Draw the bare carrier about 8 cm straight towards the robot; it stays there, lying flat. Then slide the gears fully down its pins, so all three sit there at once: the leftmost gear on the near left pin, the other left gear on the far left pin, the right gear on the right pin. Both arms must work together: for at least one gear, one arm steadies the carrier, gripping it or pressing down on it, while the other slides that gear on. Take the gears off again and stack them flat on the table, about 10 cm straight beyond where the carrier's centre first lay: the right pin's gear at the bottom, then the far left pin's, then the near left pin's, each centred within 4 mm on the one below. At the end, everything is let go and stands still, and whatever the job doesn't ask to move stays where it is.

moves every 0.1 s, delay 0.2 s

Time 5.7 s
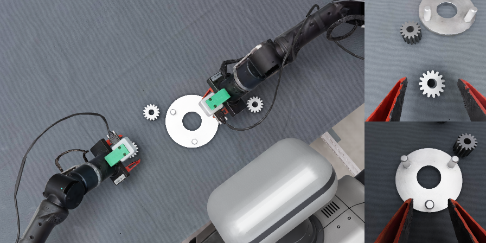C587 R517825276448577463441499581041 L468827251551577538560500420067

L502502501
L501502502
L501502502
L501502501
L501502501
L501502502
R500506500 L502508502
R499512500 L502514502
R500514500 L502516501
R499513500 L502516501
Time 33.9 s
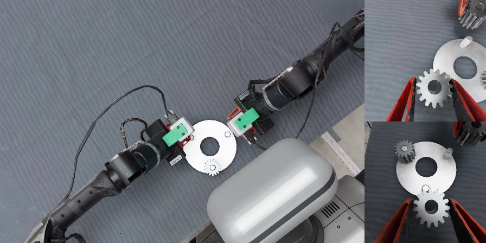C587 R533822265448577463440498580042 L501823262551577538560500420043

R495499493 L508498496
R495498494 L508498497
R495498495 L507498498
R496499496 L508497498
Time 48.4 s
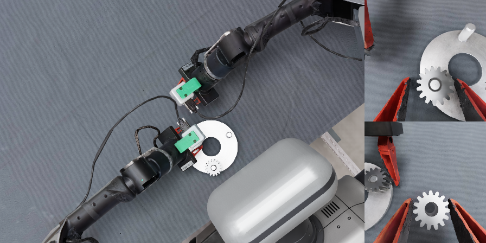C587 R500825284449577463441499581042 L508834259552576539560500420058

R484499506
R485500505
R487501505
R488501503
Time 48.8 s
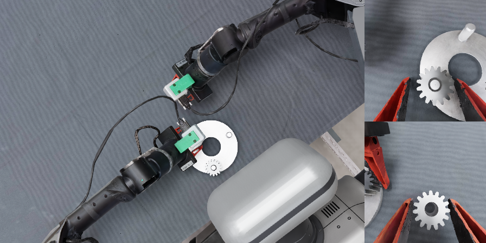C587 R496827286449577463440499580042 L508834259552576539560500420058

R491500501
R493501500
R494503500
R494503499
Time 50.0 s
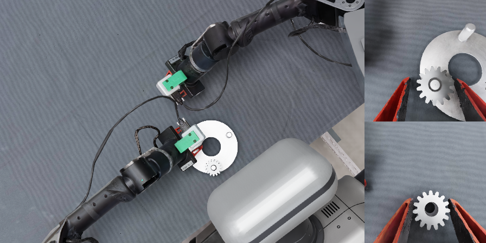C587 R492833289448577463440499580042 L508834259552576539560500420058

R496501498
R495501499
R496501499
R496501499
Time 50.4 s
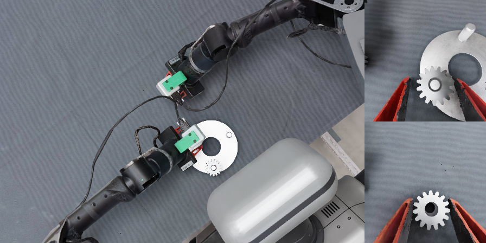C587 R492835288448577463440499580042 L508834259552576539560500420058

R497502499
R497501500
R498501499
hold
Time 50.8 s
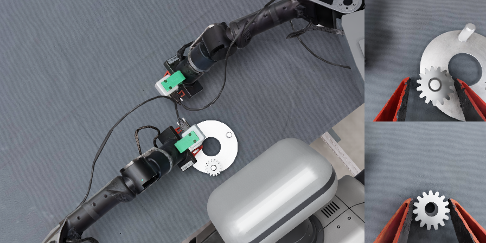C587 R491835289447576463440498580042 L508834259552576539560500420058

hold
hold
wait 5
R500500500499500500517 L501499501500500500492
R500500500499500500517 L502499502500500500492
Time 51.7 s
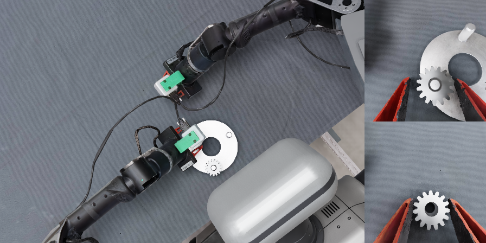C587 R491835289447576463440498580044 L508834259552576539560500420056

R500500500500499500513 L503499502500501500473
L502499501500501500477
R500498502 L501499502500500500487
R500498502 L501499502500500500487
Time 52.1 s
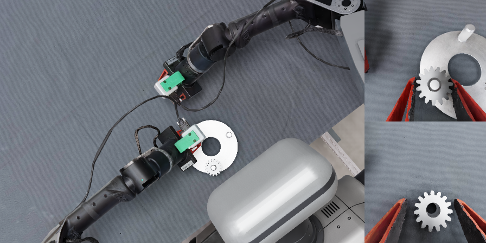C587 R491835288448576462440499580058 L508834259552576538560500420042

R500498502 L501499502500500500487
R502497504 L501494502
R503495505 L502487502
R504493506 L502482503
R504493507 L503480503
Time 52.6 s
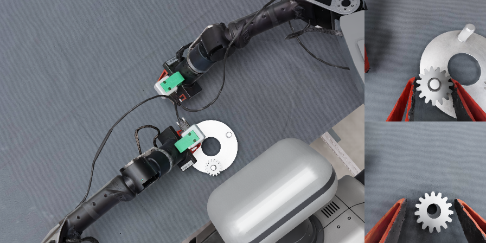C587 R491835288448576461440499580058 L508833259551577538560499420042

R505493507 L502481502
R507490509 L502482503
R508487512 L501482503
R506489511 L501488503
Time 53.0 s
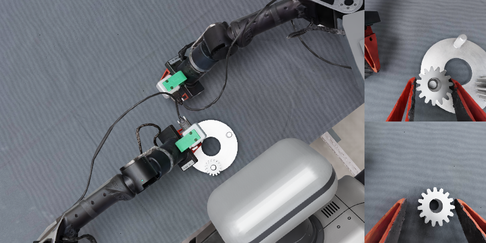C587 R493834288448576461440500580058 L508827259551577538560500420042

R507489511 L500490504
R509488510 L499491504
R507490510 L500493504
R507490512 L498493506
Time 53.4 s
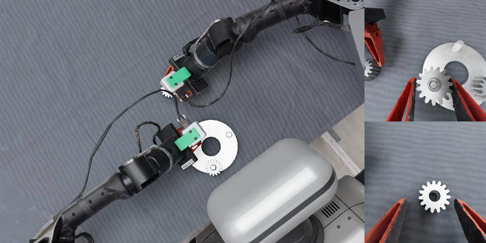C587 R495831290448576461440500580058 L508823260551577538560500420042

R508488511 L496493508
R506489510 L496494508
R506490510 L494495511
R506490508 L494496513
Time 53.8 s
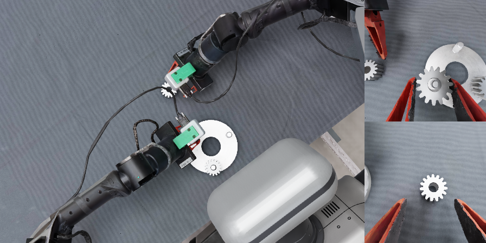C587 R498828293448576461440500580058 L506821262551577538559500420042

R507489509 L491497516
R505492509 L495496512
R504493508 L496496512
R504492507 L495497513
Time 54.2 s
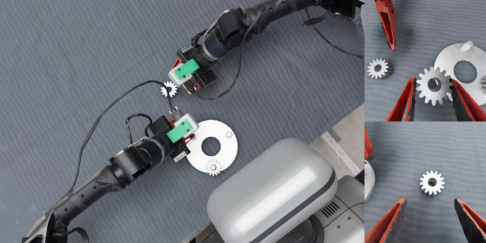C587 R500826294448576461440500580058 L503821265551577538560500420042

R505491508 L493497516
R505491508 L493497516
R505492508 L494497515
R505492508 L495497515
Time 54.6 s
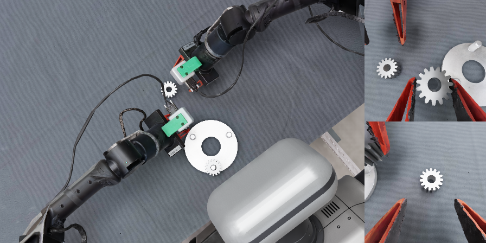C587 R501825295448576461440500580058 L500821269551577537560500420042

R505491508 L495498515
R505491508 L495498515
R504491507 L496498513
R504492507 L497498511
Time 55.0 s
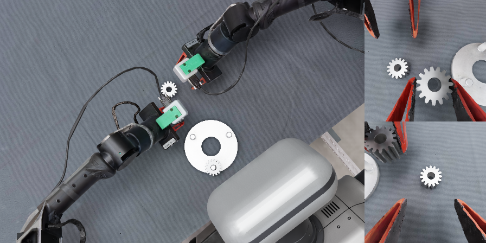C587 R503823296448576461440500580058 L497822273551577537559500420042

R504492507 L497499511
R505492507 L498499510
R504492507 L498499510
R504492507 L499499509
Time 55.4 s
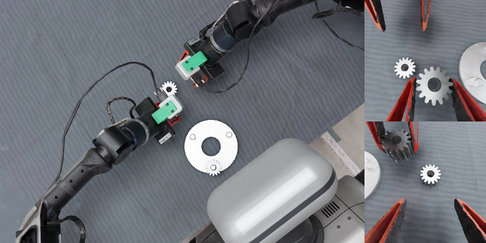C587 R504821298448576461440500580058 L494823276551577537559500420042

R504493507 L499499509
R504493506 L500499509
R503494505 L501498508
R502494505 L501498507
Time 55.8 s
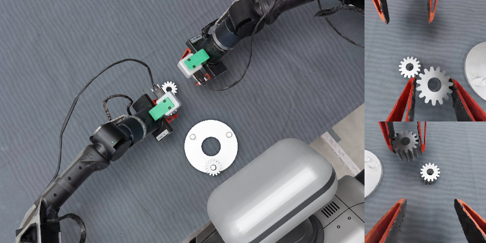C587 R505820298448576461440500580058 L493823278551577537559500420042

R502494505 L501499506
R503493506 L500500507
R503493506 L500500507
R503493506 L501500506
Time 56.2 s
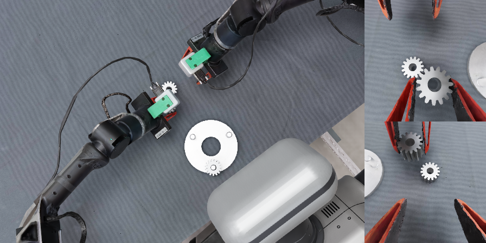C587 R506820299448576461440500580058 L492824279551577538559500420042

R503494505 L502500506
R503494505 L502501506
R503493505 L502502506
R503493506 L501502506
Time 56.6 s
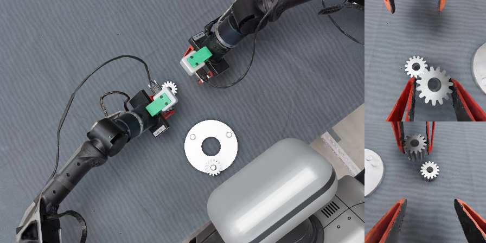C587 R507819299448576461440500580058 L491825280551577538559500420042

R503493506 L502501505
R502495505 L503500504
R501496504 L504499503
R501496503 L504499503
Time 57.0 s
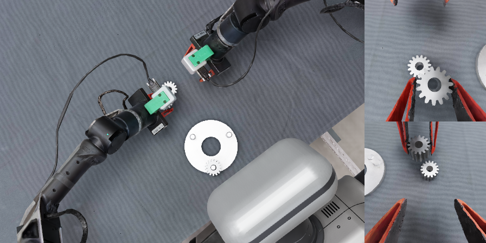C587 R507818300448576461440500580058 L490826281551577538559500420042

R501496503 L503499503
R501496503 L503499503
R501496504 L504499503
R501496504 L504499503
R501497503 L504498503
R500497502 L504498503
R500497502 L503499502
R500498502 L503499502
R500498502 L503498503
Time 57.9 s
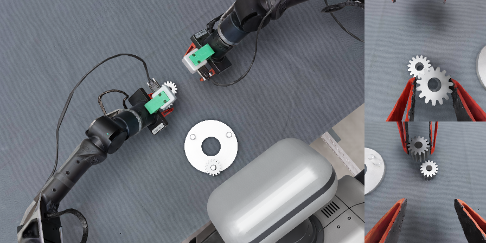C587 R507817300448576462440499580058 L491826281551577538559500420042

R501498501 L503498503
R500499502 L503498503
R500499502 L503498503
R500499502 L503498503
L503499502
L502499501
hold
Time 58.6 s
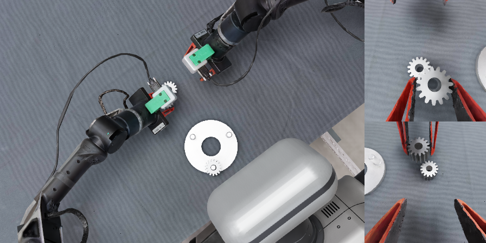C587 R507817300448576461440499580058 L491826282552577538559500420042

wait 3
L500501505
L501501509
L503501510
L504500510
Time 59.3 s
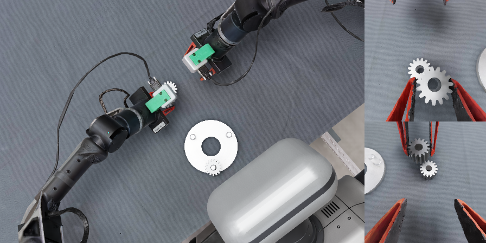C587 R507817301448576462440499580058 L491826283552577538560500420042

L503499509
L502499509
L501499508
L501499505
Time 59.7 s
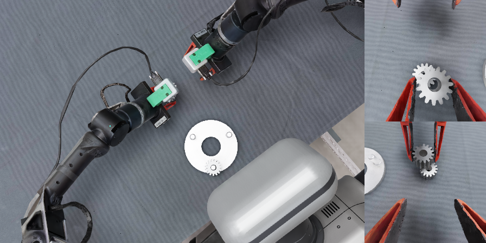C587 R507817301448576462440499580058 L492826286552577538560500420042

L501499505
L501500505
L500500506
L501500505
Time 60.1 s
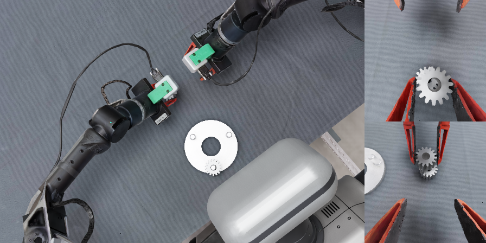C587 R507817301448576462440499580058 L493827288552577538560500420042

L501500504
L501500503
L501501503
L500502502
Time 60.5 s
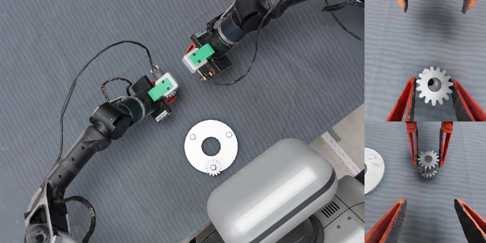C587 R507817301448576462440499580058 L493827289552577538559500420042

L500504501
L501505500
L502506499
L502506499
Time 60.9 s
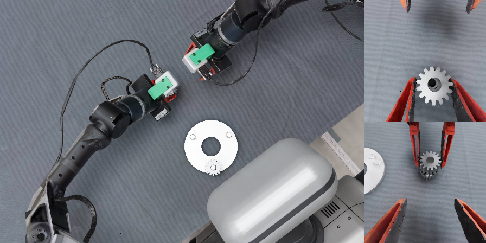C587 R507817301448576462440499580058 L492828290552577538560500420042

L501505500
L500503500
hold
hold
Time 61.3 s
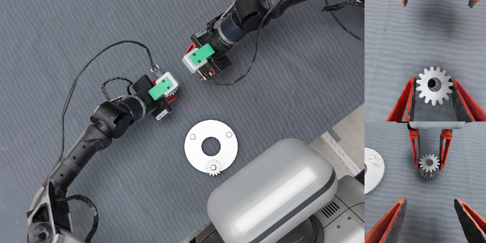C587 R507817301448576462440499580058 L493829290552576538559500420042

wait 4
L500501499500500500517
L500501500500500500517
L500501499500500500512
L499502499
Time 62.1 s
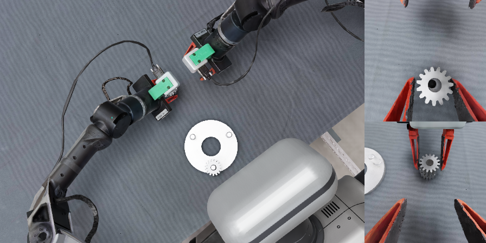C587 R507817301448576462440499580058 L493829290552576539559500420056

L499502499
L499502498
L500502498
L500496498
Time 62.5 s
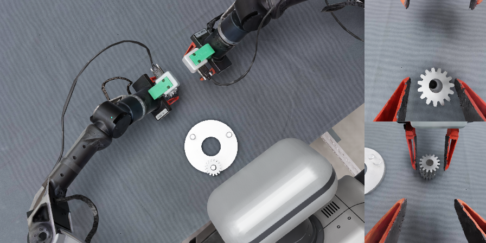C587 R507817301448576462440499580058 L493829290552576539559501420058

L500490498
L499485498
L498483498
L496489498
L496494496
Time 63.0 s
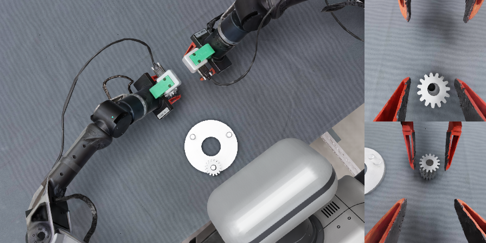C587 R507817301448576462440499580058 L494825291553575539559500420058

L498495494
L501494491
L501494489
L502497486
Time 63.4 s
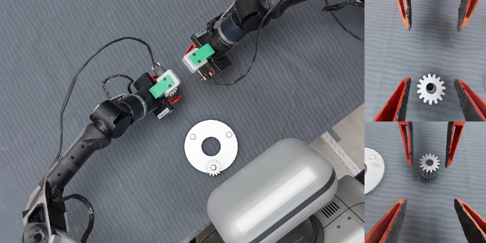C587 R507817301448576462440499580058 L495822289553575539560500420058

L502499485
L503500484
L503501485
L503502485
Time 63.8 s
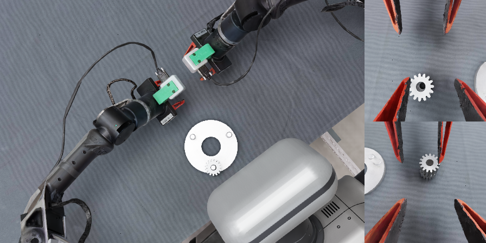C587 R507817301448576462440499580058 L497820286553575540560500420058

L504503484
L505503482
L505503481
L504503482
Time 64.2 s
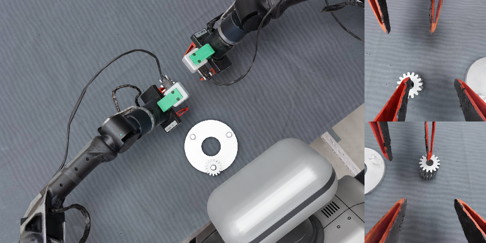C587 R507817301448576462440499580058 L500820281553575539559500420058

L503503484
L504503484
L505503483
L505503482
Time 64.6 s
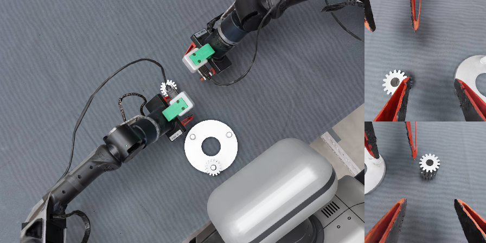C587 R507817301448576462440499580058 L502820276553575539559500420058

L505503482
L505503483
L504503484
L504503484499500501505
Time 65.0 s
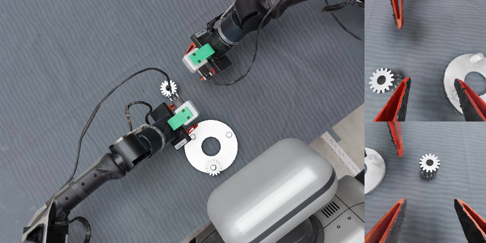C587 R507817301448576462440499580058 L505820271553575539559500420058

L504503483499500501505
L505503483
L505503483
L505502483
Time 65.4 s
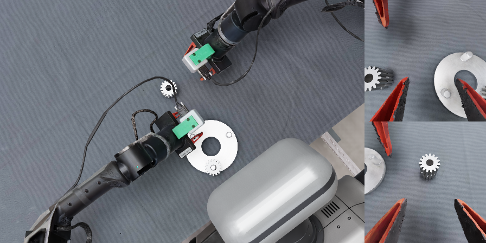C587 R507817301448576462440499580058 L508820266553575539559500419062

L504502484
L504502484
L505503483
L506503483
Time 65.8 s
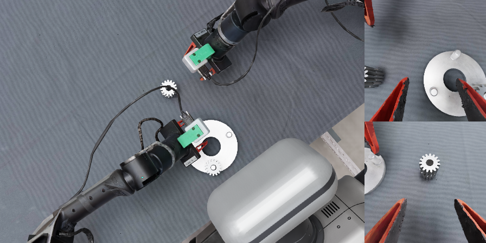C587 R507817301448576462440499580058 L511820261553575539559500419062

L506503483
L505502483
L504502484
L504502484
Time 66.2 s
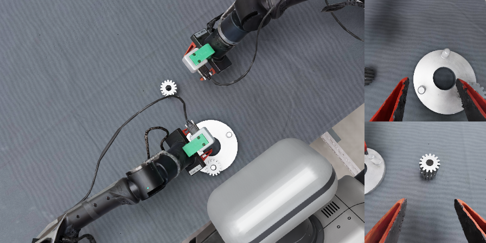C587 R507817301448576462440499580058 L514820255553575539559500419062

L504503484
L505503484
L505503484
L504503485
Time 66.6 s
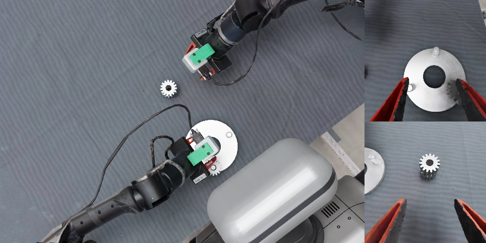C587 R507817301448576462440499580058 L516820250553575539559500419062

L502503489
L501503490
L502503490
L502504489
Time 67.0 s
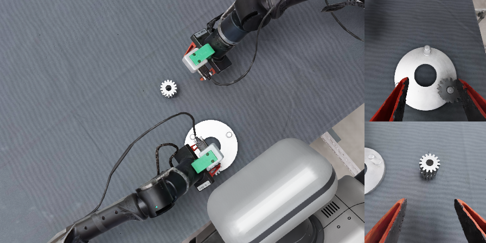C587 R507817301448576462440499580058 L518821247553575539559500419062

L502504490
L501504491
L501503492
L501503492
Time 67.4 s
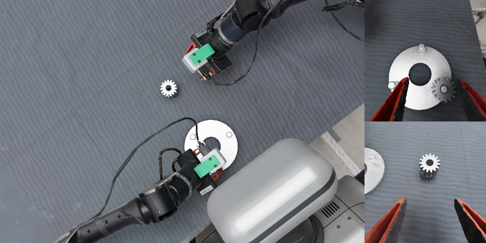C587 R507817301448576462440499580058 L520822245553575539559500419062

L499502494
L499503494
L499504494
L499504494
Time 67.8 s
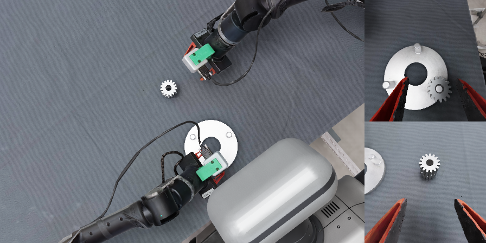C587 R507817301448576462440499580058 L521822243553575539559500419062

L499504494
L499504494
L499504494
L499505495
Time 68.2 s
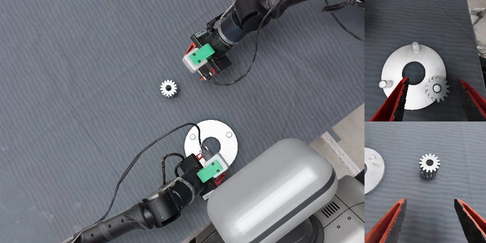C587 R507817301448576462440499580058 L521823242553575539559500419062

L498505495
L498506496
L498507496
L498506497
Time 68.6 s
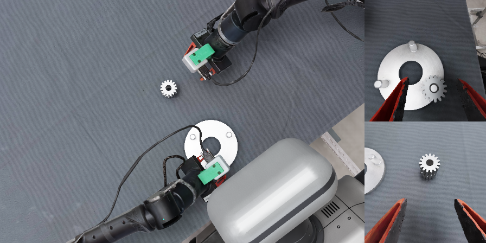C587 R507817301448576462440499580058 L522824241553575538559500419062

L497504497
L496503498
L496503499
L497503499
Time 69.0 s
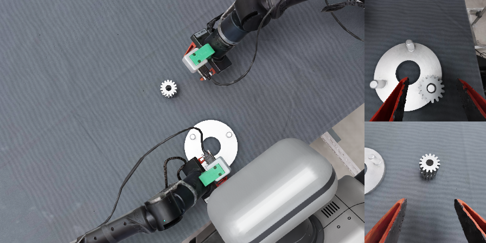C587 R507817301448576462440499580058 L522825240553575538559500419062

L496503499
L496502499
L497502499
L496503499
L497502499
L496502499
L496502499
L496502499
L496502499
L497508499
L498514500
L499516499
L501515499
L501516499
L501515499
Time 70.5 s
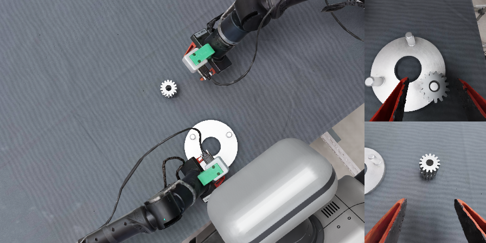C587 R507817301448576462440499580058 L521830240552576538559500419062

L501509499499500500466
L501503499499500500466
L501501500500500500479
L501500500500500500487
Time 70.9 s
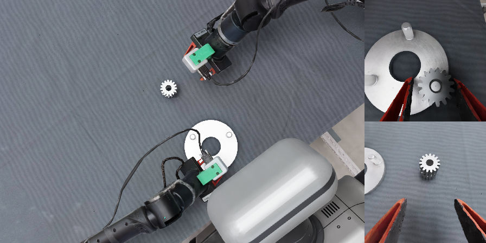C587 R507817301448576462440499580058 L521834240552577538559500419042

L500500500500500500487
L501500500500500500487
L501495500
L501488500
L501484501
L502480502
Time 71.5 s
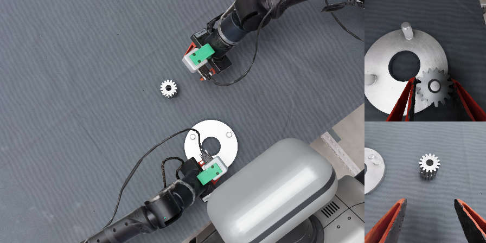C587 R507817301448576462440499580058 L520833240551577537560499420042

L503479502
L503484502
L503484502
L502482502
